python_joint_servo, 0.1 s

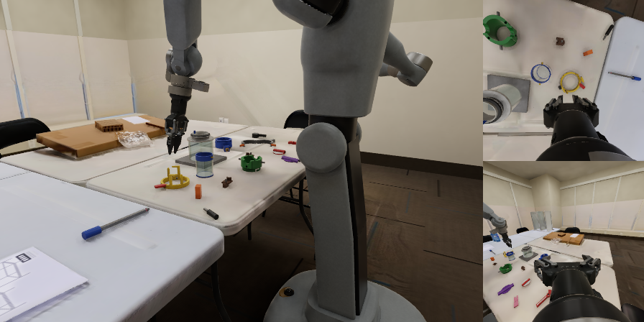R joints -113 44 97 85 43 -12 -79, 300 -585 316, 84 47 -28, 48 -88 -3, 102. L joints 128 68 -52 -103 1 -11 40, 458 228 104, 10 17 -98, -17 98 15, 31. Camera -246 975 371, 49 -82 -29, -86 -51 0
right.servo_j([-1.968, 0.765, 1.701, 1.475, 0.756, -0.208, -1.386])
right.gripper.move(0.102)
left.servo_j([2.226, 1.186, -0.911, -1.792, 0.009, -0.193, 0.695])
left.gripper.move(0.031)

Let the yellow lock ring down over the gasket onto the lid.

left.servo_j([2.231, 1.161, -0.906, -1.807, -0.062, -0.096, 0.720])
